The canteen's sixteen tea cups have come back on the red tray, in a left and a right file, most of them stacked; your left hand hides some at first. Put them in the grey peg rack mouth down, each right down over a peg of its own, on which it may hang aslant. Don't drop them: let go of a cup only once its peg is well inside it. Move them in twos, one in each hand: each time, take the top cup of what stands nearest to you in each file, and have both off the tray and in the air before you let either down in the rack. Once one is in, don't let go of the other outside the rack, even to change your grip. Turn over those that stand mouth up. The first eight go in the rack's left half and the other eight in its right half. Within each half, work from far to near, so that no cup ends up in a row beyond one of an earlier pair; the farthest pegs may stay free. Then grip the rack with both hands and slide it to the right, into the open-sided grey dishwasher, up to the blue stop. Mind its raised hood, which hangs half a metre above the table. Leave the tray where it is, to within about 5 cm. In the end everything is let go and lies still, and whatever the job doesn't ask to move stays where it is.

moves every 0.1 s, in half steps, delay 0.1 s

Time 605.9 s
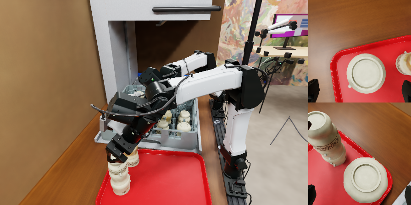C529 R476601385440567456443502582093 L466600349444581516535506594087

R481488508499512504500 L510486506503502505500
R483490508499510504500 L509486504503502505500
R485490507498510502500 L509486504505502505500
R489496506500506502500 L507486505503502505500
R493498504 L504492501
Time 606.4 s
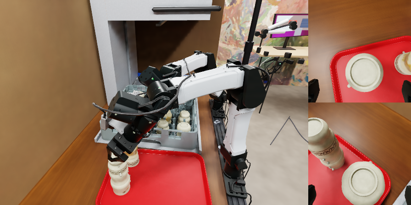C529 R475600385437565458446502584093 L467598349442580517536506593087

R495502505
R497504503
hold
hold
hold
